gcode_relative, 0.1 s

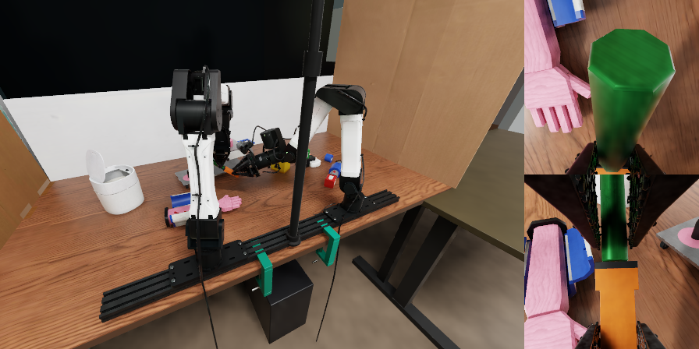R 287 76 127, 31 89 -33, 94 -33 -1, 18. L 303 124 161, 4 11 -99, 95 -32 0, 15. Camera -386 284 528, 77 -37 -51, -43 -90 0

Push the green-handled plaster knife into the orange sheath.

T1 G91 G1 X0.0 Y0.0 Z0.0 A0.0 B0.0 C0.0 S4.2
T2 G91 G1 X-0.3 Y0.0 Z0.3 A0.0 B0.0 C0.0 S0.0
